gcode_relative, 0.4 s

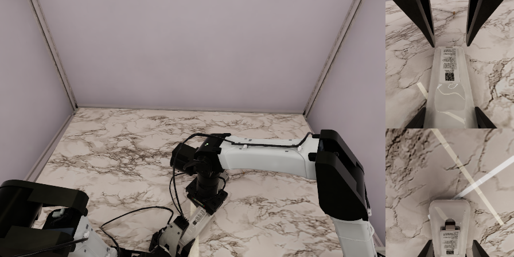R 194 -42 54, -2 0 -100, -62 -78 1, 43. L 129 12 14, 72 -58 -38, -63 -78 0, 51. Camera -148 15 663, 76 -2 -65, 0 -100 4

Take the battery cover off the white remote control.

T1 G91 G1 X0.6 Y2.4 Z-11.4 A-0.5 B0.0 C0.0 S42.1
T2 G91 G1 X-0.8 Y-0.6 Z0.6 A0.0 B0.0 C0.0 S28.4
